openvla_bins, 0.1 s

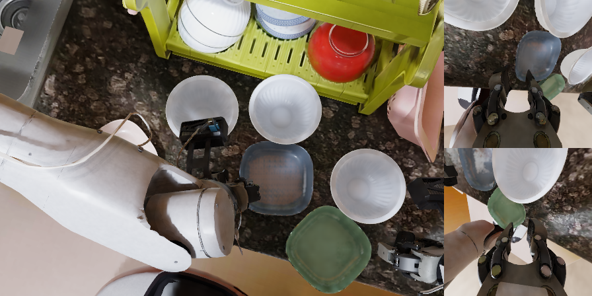R 261 156 706, -39 -5 92, 92 1 39, 28. L 28 65 753, 28 -9 96, 95 -13 -29, 29. Camera 812, 0 -20 -98

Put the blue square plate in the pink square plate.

128 128 128 128 128 128 57 129 129 135 128 128 129 45
